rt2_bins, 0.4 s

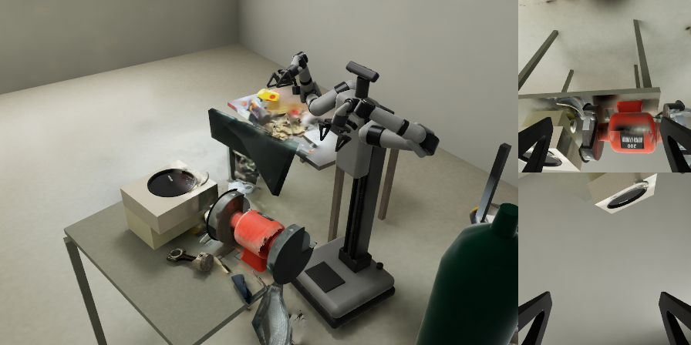R 334 -267 449, 93 7 -36, 7 93 35, 90. L 341 161 351, 32 -7 -95, -5 99 -9, 89. Base. Camera 1456 1375 1316, -44 -70 -56, -84 54 0

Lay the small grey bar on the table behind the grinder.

0 128 128 128 128 128 128 2 128 128 128 128 128 128 2 143 126 128
